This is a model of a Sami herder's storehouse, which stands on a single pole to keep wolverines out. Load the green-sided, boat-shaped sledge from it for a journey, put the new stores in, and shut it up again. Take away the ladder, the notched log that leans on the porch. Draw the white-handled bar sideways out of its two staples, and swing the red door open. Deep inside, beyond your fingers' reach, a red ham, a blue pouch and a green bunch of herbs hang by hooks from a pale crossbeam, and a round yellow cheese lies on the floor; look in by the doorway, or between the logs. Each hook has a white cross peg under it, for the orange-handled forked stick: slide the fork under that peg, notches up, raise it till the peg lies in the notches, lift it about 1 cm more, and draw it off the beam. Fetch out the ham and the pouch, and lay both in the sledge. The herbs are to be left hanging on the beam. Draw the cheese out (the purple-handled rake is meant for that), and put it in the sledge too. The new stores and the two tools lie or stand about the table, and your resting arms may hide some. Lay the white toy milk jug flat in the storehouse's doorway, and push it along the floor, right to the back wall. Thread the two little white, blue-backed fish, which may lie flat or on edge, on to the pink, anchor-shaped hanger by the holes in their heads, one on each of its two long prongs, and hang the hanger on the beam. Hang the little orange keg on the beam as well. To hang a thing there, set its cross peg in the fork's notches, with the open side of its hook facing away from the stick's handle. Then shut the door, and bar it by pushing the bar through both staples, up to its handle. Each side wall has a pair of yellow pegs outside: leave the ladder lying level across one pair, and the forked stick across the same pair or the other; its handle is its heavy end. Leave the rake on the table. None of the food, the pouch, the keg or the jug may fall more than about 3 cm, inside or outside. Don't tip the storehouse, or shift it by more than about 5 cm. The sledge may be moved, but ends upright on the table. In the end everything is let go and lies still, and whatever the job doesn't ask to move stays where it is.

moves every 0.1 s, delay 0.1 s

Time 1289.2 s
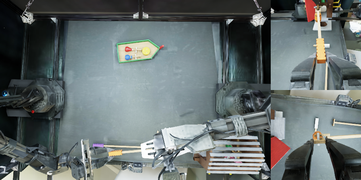C586 R517663203509591460401503485020 L470675196596522514514501401016

hold
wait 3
R500501499500501500518
R500502500500501500518
R500500500500500500516
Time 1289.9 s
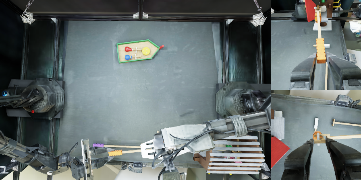C586 R517663203509591460401503485029 L470675196596522514514501401016

hold
hold
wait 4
R499497501
R499494502
